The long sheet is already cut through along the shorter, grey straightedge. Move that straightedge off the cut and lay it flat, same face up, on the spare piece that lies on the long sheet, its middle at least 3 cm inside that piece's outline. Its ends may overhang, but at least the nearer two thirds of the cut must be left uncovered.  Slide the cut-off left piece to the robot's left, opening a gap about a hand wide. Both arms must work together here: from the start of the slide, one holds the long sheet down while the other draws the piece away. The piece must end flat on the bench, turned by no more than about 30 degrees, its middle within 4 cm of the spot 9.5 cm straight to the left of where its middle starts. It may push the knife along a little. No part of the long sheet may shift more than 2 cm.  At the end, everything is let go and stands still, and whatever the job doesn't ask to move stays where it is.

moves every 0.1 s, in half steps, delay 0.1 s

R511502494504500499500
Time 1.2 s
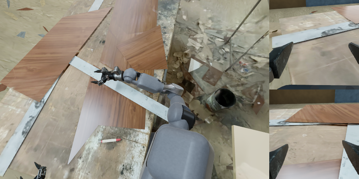C564 R414734390405527512513501599089e572742360 L345731239423525559561501579088e475744152

R522506489510502500500
R544510479518502501500e568472504
R562516469523502500500e589460506
R580528457530504497493
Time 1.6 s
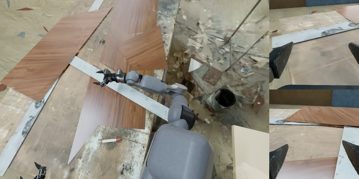C564 R420734388405525517515492599089e580740359 L345731239423525559561501579088e475744152

R590530450533504498493
R595532444533502498492
R596532448534504499495
R598534447533504498494
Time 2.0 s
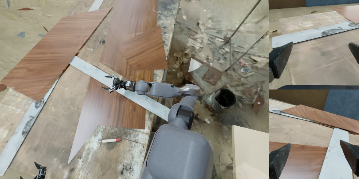C564 R440738379405517528520463591080e603732353 L345731239423525559561501579088e475744152

R599536446532504496500
R601530444534506495495
R602532443532508493500
R604530439530508493500
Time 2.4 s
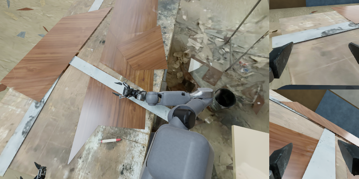C564 R457741371407511535523442578075e619723343 L345731239423525559561501579088e475744152

R604530439528508491500
R608528437529510488500
R609528436528510487500
R610526433526512485495
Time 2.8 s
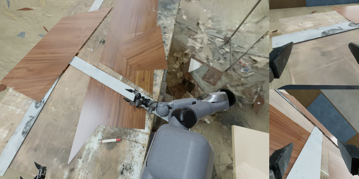C564 R478744359410505543524423559074e632710330 L345731239423525559561501579088e475744152

R610524433525514484495
R610520430523516480500
R610518430522518479500
R610516430520516480500
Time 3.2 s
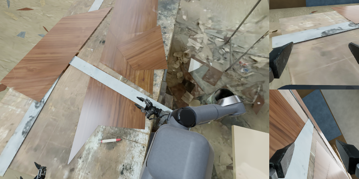C564 R502746344416503555519408535070e641693316 L345731239423525559561501579088e475744152

R612518429520516477500
R616520428520516473500
R616520428516516471500
R602518436512512473500e497412412
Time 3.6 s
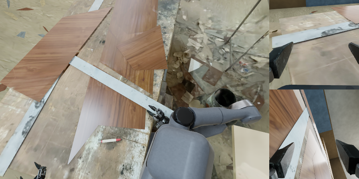C564 R524746330423506564507402517070e643678302 L345731239423525559561501579088e475744152

R588516444509510476500e491418414
R573512460509510478500
R556510468504506482500
R536506478502504489500
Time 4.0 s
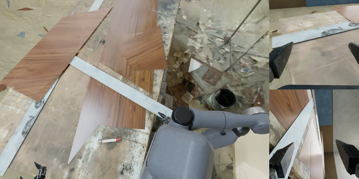C564 R539748322428512569494401510070e642666290 L345731239423525559561501579088e475744152

R524504485502502493500e491474474
R511502492e494486479
R507502500
hold
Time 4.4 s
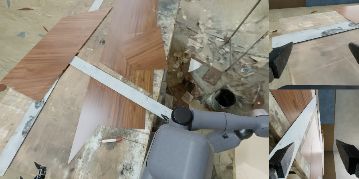C564 R541749320429513569491401509070e641663287 L345731239423525559561501579088e475744152

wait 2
R500510500
R501520502
R500534503500500500512
R499544506500500500512
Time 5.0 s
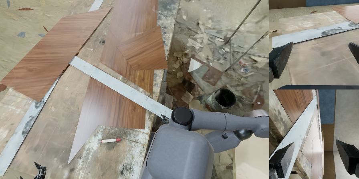C564 R542751320429513569490401509071e641665286 L345731239423525559561501579088e475744152

R507544512500504500515
R515538516500508500509
R523522520500512500505
R526508521500514500500
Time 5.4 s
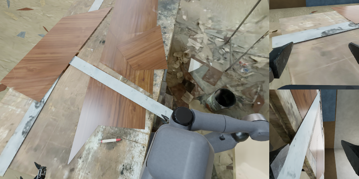C564 R544759322432514572491401510086e642672284 L345731239423525559561501579088e475744152

R523502518500512500500
R514502509500508500500
R513502508502506499500
R514502509500508500500
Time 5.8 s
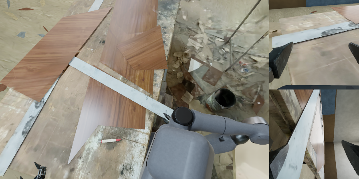C564 R548759325437513577492401510087e642672280 L345731239423525559561501579088e475744152

R516502511499508498500
R514502509499506498500e502500506
R516502511500506500500e502502506
R512502509500506500500
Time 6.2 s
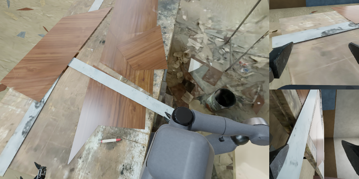C564 R551759328441513580492401511087e641672279 L345731239423525559561501579088e475744152

R508502507
R505502504
hold
hold
